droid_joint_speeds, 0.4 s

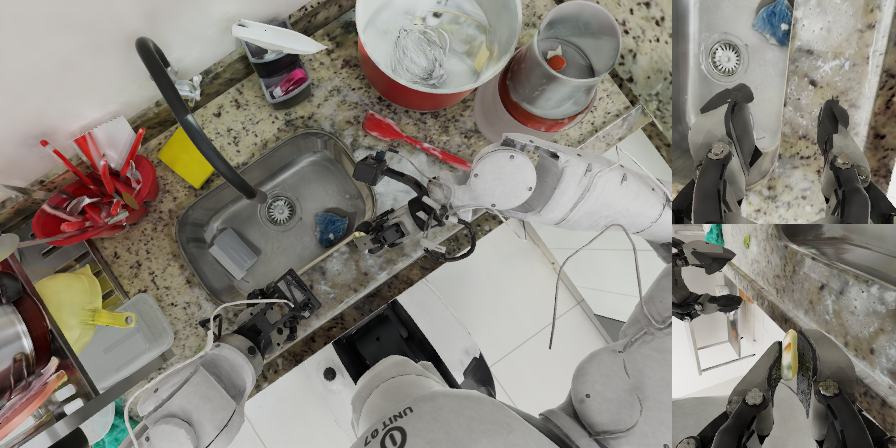R joints -36 -14 39 -123 47 17 48, 332 -109 342, 12 84 -52, 15 -53 -83, 8. L joints 9 -36 -17 -128 11 -12 -62, 325 44 327, 15 -54 -83, -99 -12 -10, 42. Camera 355 -72 937, 5 -3 -100, -56 -83 0

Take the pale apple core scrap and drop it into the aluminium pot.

[0.07, 0.23, 0.08, 0.10, -0.01, -0.12, 0.22, 0.99, 0.06, 0.26, -0.01, -0.07, -0.09, 0.03, 0.02, 0.66]
